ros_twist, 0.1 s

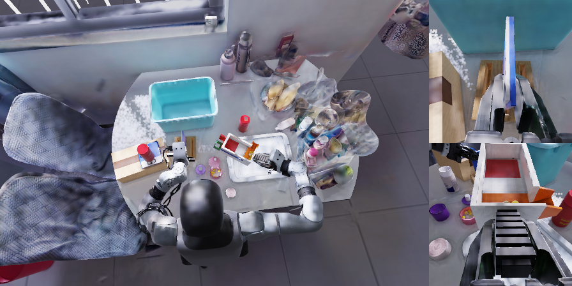R 261 -215 167, 48 81 -35, 86 -52 -2, 22. L 358 100 113, 87 -3 -49, -4 -100 -1, 8. Camera -21 -20 1068, 37 -2 -93, -8 -100 -1

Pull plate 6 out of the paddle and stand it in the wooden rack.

right_twist: {linear: {x: 0.000, y: 0.000, z: 0.000}, angular: {x: 0.00, y: 0.00, z: 0.00}}
right_gripper: {position: 0.000}
left_twist: {linear: {x: -0.004, y: 0.002, z: -0.003}, angular: {x: 0.00, y: 0.00, z: 0.00}}
left_gripper: {position: 0.000}
